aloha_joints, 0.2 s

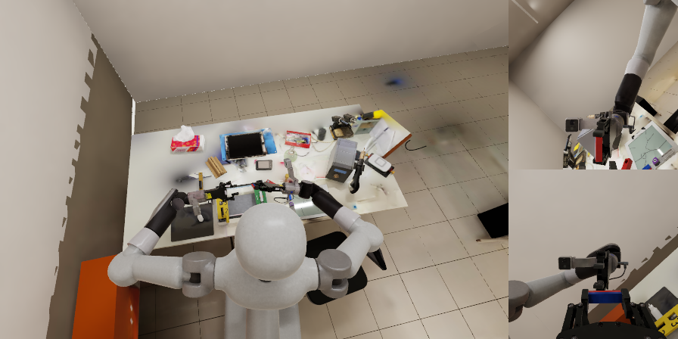R joints 50 42 -72 -84 101 17 57, 391 30 265, -5 95 29, 65 25 -72, 41. L joints -27 72 46 -101 -37 -49 -36, 364 131 281, 17 -98 7, -72 -17 -68, 30. Camera -80 33 1331, 46 1 -89, 0 -100 -1
[-0.470, 1.260, 0.805, -1.768, -0.647, -0.852, -0.627, 0.43, 0.865, 0.728, -1.255, -1.462, 1.769, 0.288, 0.999, 0.60]

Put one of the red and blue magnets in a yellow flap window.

[-0.496, 1.162, 0.806, -1.770, -0.578, -0.780, -0.596, 0.43, 0.842, 0.692, -1.243, -1.458, 1.817, 0.280, 0.986, 0.51]
